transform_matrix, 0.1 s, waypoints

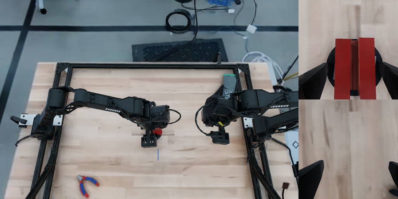R 5 -228 138, 1 32 -95, 100 -3 0, 79. L 10 -11 52, 0 -31 -95, -100 -2 0, 61. Camera -303 26 1043, 42 -2 -91, 1 -100 2
right matrix: 0.028 1.000 0.006 0.005 0.948 -0.029 0.317 -0.228 0.317 -0.003 -0.948 0.138; gripper: 0.079
left matrix: 0.017 -1.000 0.004 0.010 -0.950 -0.017 -0.313 -0.011 0.313 0.001 -0.950 0.052; gripper: 0.061

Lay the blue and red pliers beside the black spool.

right matrix: 0.019 1.000 0.003 0.005 0.951 -0.019 0.308 -0.228 0.308 -0.003 -0.951 0.138; gripper: 0.080
left matrix: 0.014 -1.000 0.003 0.010 -0.948 -0.014 -0.317 -0.011 0.317 0.001 -0.948 0.058; gripper: 0.062
